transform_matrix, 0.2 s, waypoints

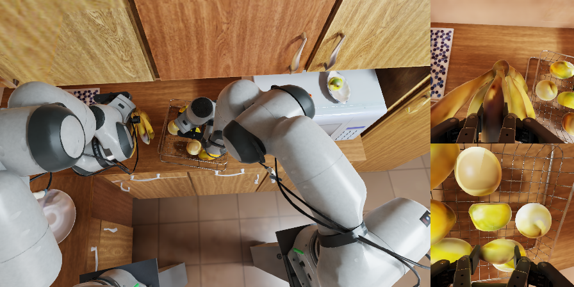R 612 -11 136, 32 11 -94, 29 93 21, 52. L 591 239 281, 39 -5 -92, -10 -100 1, 28. Camera 67 -4 1306, 34 -7 -94, -20 -98 0
right matrix: -0.902 0.291 0.320 0.612 0.342 0.933 0.113 -0.011 -0.265 0.211 -0.941 0.136; gripper: 0.052
left matrix: 0.915 -0.099 0.391 0.591 -0.087 -0.995 -0.047 0.239 0.393 0.009 -0.919 0.281; gripper: 0.028

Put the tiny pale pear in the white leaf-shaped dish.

right matrix: -0.891 0.296 0.344 0.585 0.353 0.928 0.116 -0.030 -0.285 0.225 -0.932 0.197; gripper: 0.012
left matrix: 0.918 -0.099 0.385 0.591 -0.090 -0.995 -0.040 0.239 0.387 0.002 -0.922 0.280
